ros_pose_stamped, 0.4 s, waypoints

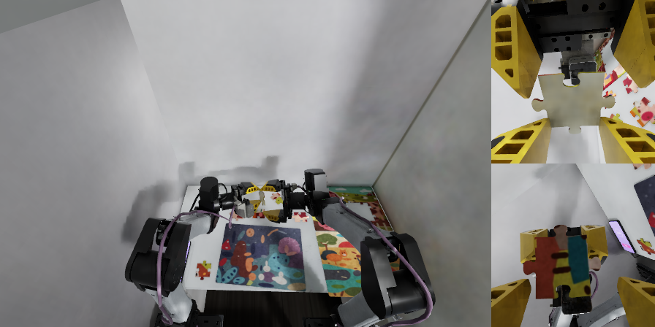R 332 -11 207, 15 96 -24, -54 -13 -83, 80. L 368 15 192, 30 -95 -10, -51 -8 -86, 43. Camera -97 28 821, 71 4 -71, 3 -100 -3
right_pose: {position: {x: 0.3323, y: -0.0111, z: 0.2073}, orientation: {x: -0.741, y: 0.270, z: 0.119, w: 0.603}}
right_gripper: {position: 0.0804}
left_pose: {position: {x: 0.3681, y: 0.0154, z: 0.1916}, orientation: {x: 0.303, y: -0.676, z: 0.668, w: 0.074}}
left_gripper: {position: 0.0435}

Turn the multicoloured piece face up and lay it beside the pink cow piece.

right_pose: {position: {x: 0.3382, y: -0.0113, z: 0.2138}, orientation: {x: -0.743, y: 0.269, z: 0.102, w: 0.604}}
right_gripper: {position: 0.0805}
left_gripper: {position: 0.0325}
